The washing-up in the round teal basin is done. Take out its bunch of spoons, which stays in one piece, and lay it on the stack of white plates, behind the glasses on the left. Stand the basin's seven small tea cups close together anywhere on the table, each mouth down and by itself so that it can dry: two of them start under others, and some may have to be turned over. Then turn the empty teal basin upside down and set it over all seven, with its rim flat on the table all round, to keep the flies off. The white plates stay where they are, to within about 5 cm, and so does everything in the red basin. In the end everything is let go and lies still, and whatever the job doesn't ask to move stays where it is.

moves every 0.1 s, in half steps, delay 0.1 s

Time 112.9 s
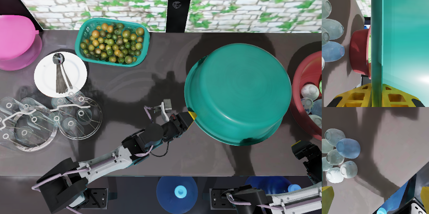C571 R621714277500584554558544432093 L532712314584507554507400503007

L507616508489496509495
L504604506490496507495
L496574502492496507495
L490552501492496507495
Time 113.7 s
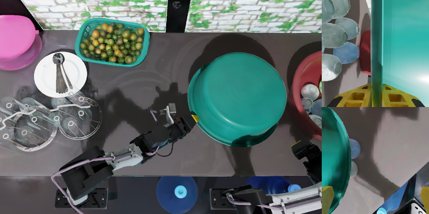C571 R621714277500584554558544432093 L536727316584509554508400505007

L486526501494496504495
L490518503496496502495
L494508504
L496504504
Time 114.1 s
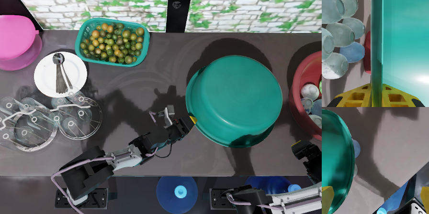C571 R621714277500584554558544432093 L534731315583512554510401507007

L498502502
hold
hold
hold
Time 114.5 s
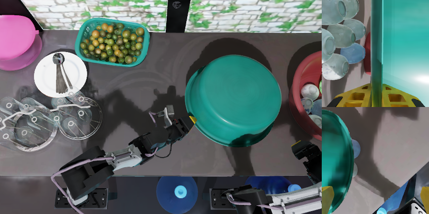C571 R621714277500584554558544432093 L534731316583512555510401508007

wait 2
L502518502502496500495
L504536504502492502495
L506564506502490504495
L504584502500490506495
L502588500500492506495
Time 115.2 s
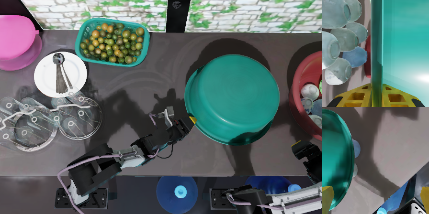C571 R621714277500584554558544432093 L534736317581510558508400506007

L500588498500496506495
L500574498
L502566496
L502554496497500508506
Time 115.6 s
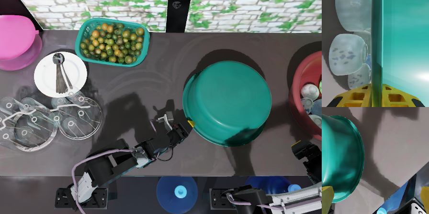C571 R621714277500584554558544432093 L534751317579511560509401507007

L502548496495500512500
L504538496491500517507
L504548494486502525500
L502552494484502529500
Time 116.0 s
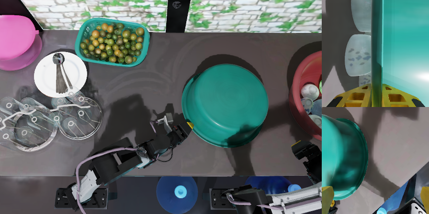C571 R621714277500584554558544432093 L534757317578516560513401509007

L499542492486502527500
L500522494491502519500
L499518492495502512500
L497520492495502510500
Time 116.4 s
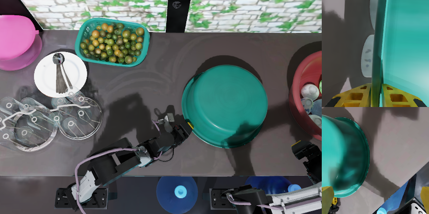C571 R621714277500584554558544432093 L534761317577526559521403515009

L497522492495502512500
L497522490495502512500
L497520492495502510500
L497518492497502508500
L497516492499502508500
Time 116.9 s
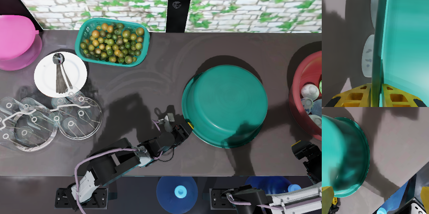C571 R621714277500584554558544432093 L534761317576527559522404515009

L497514492498502506500
L498512494
L498510494
L498510494
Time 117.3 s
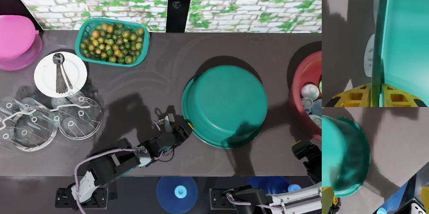C571 R621714277500584554558544432093 L534762317576528559523404516010

L498510496
L498508496
L498508496
L498508496
L498508496
L498508496
L498508498
L496506498
L498506498
L498506498
L498504498
L498504500
hold
L498508500489498511514
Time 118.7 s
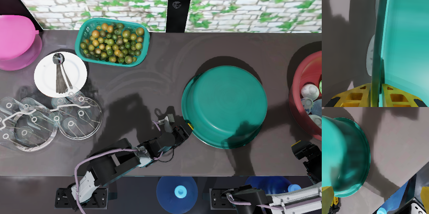C571 R621714277500584554558544432093 L534762316576529558524404516010

L498514498477498520500
L500500500500500500500
L500500500500500500492
L500506502500500498491
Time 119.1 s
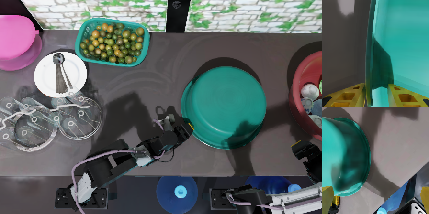C571 R621714277500584554558544432093 L534764316574537556532407518020

L504502504
L506494506498496494500
L507494508498496494500
L507490510494496494500
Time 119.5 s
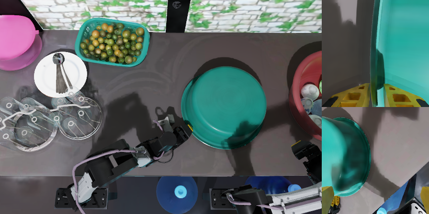C571 R621714277500584554558544432093 L533765315574537556533407517013

L509484511492494495500
L511482515486492493500
L511482517479488491500
L509480515480488495505
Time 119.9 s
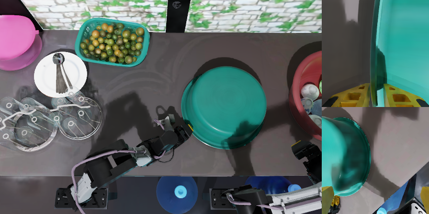C571 R621714277500584554558544432093 L534765315572541555537409519013

L509478513480490497505
L507478512482492499507
L505478510482492499505
L505478510482492499507
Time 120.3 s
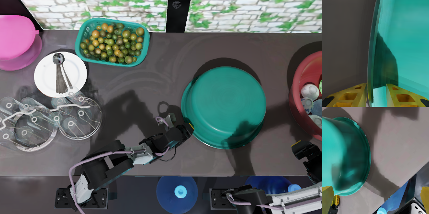C571 R621714277500584554558544432093 L533766316568551553543414527020

L505476510482492501506
L503476510482492501509
L503476510484492501507
L505476510486492497506
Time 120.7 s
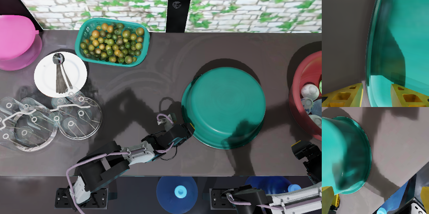C571 R621714277500584554558544432093 L532766314562562548552421534030

L507478512488490495500
L500476506489490493500
L494476502491490491500
L484468495493490488500
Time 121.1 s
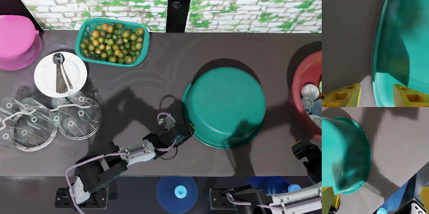C571 R621714277500584554558544432093 L531767313559567545556426537034

L473464490495490488500
L459444481495488488506
L452426475497488486506
L444394468499488482518
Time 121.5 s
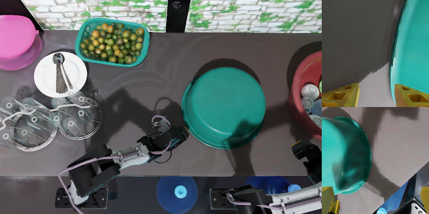C571 R621714277500584554558544432093 L523767308556571542559430539038

L446364466503488478516
L448338465506488474523
L448330465506486472516
L452350471506486474516
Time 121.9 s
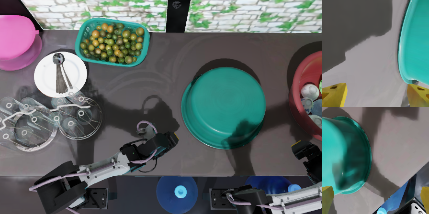C571 R621714277500584554558544432093 L509754297555574540562432540067

L459368479506484474510
L482408497505484478505
L499436512505484480500
L509456519503484482500
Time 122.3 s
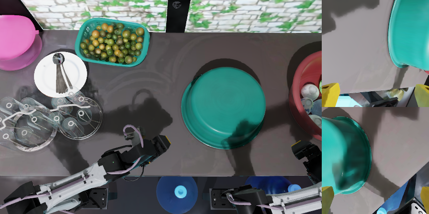C571 R621714277500584554558544432093 L501740291558571541560430539080

L511458519503484482500
L511460519503484482500
L511458519503484482500
L511460517503486482500
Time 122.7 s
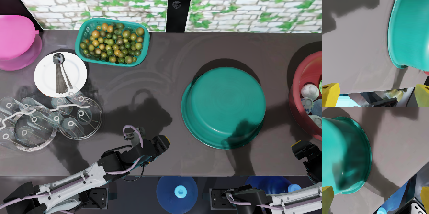C571 R621714277500584554558544432093 L501739291557570542558429539080

L509466513501490486500
L507474510501494490500
L507480508502498494500
L507482508
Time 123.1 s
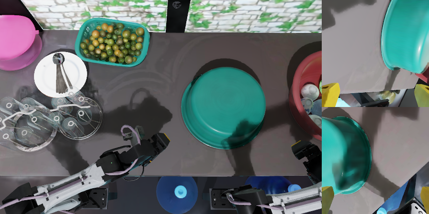C571 R621714277500584554558544432093 L501737292559568545553426542080

L506486506
L504492502
hold
hold
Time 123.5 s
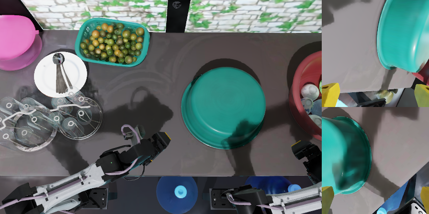C571 R621714277500584554558544432093 L502735293560566545551425542080

hold
hold
hold
hold
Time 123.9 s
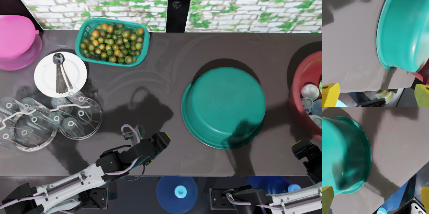C571 R621714277500584554558544432093 L502735293560566545551425542080

hold
hold
hold
hold
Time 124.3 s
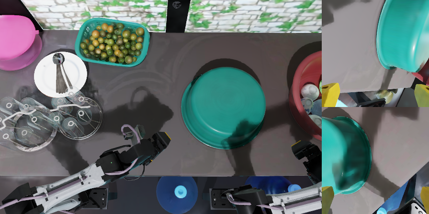C571 R621714277500584554558544432093 L502734293560566545551425542080

hold
hold
hold
hold
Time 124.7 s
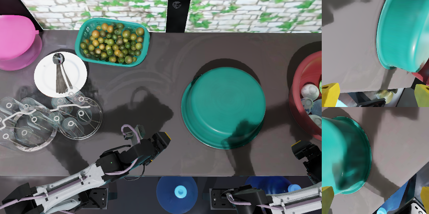C571 R621714277500584554558544432093 L502734293560566545551425542080

done
